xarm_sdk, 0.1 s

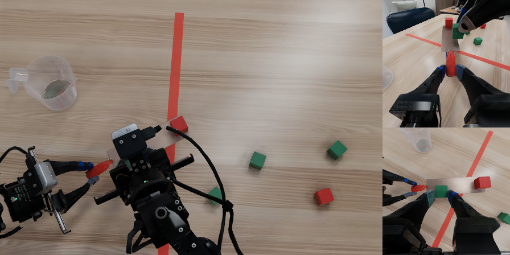R 264 48 114, 60 34 -72, 49 -87 0, 24. L 242 127 67, 50 -82 -28, -86 -52 -3, 19. Camera 56 -65 908, 32 2 -95, 7 -100 0
right.set_servo_cartesian([264.2, 47.8, 114.1, -179.7, -43.7, 29.0])
right.set_gripper_position(220)
left.set_servo_cartesian([242.0, 127.1, 67.2, -173.6, -73.8, -65.1])
left.set_gripper_position(176)

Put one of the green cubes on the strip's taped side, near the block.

right.set_servo_cartesian([264.7, 59.9, 114.8, -179.8, -44.3, 30.6])
right.set_gripper_position(0)
left.set_servo_cartesian([242.2, 127.1, 67.4, -173.6, -73.9, -65.1])
left.set_gripper_position(0)
